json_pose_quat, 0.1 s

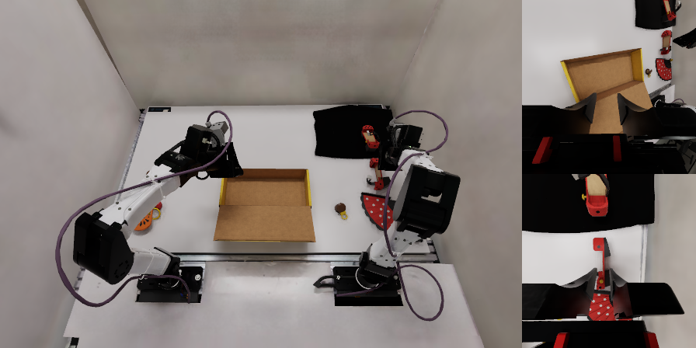R 389 -430 82, 62 -9 -78, -8 -100 5, 23. L 292 110 192, 55 -47 -69, -24 -88 42, 45. Camera -209 2 946, 54 2 -84, 1 -100 -2
{"right": {"position": [0.389, -0.430, 0.082], "rotation": [0.037, 0.942, -0.028, 0.331], "gripper": 0.023}, "left": {"position": [0.292, 0.110, 0.192], "rotation": [0.242, 0.918, -0.046, 0.311], "gripper": 0.045}}

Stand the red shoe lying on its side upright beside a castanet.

{"right": {"position": [0.387, -0.428, 0.087], "rotation": [0.029, 0.942, -0.018, 0.333], "gripper": 0.022}, "left": {"position": [0.333, 0.095, 0.221], "rotation": [0.291, 0.897, 0.032, 0.332], "gripper": 0.051}}
